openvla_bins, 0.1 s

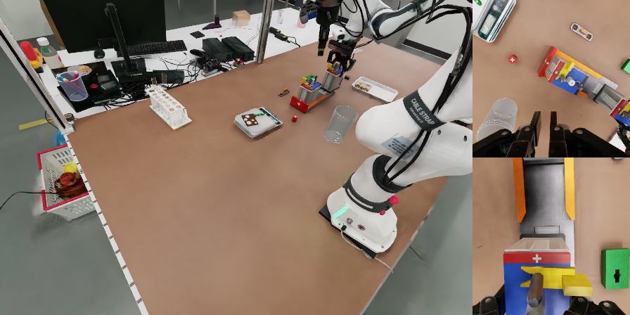R 544 -463 1207, -9 67 74, -65 -60 46, 67. L 347 -435 902, 14 57 81, 25 -81 53, 16. Camera 672, 8 -66 -75

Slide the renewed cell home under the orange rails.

128 130 130 127 128 127 79 128 128 128 128 128 128 46
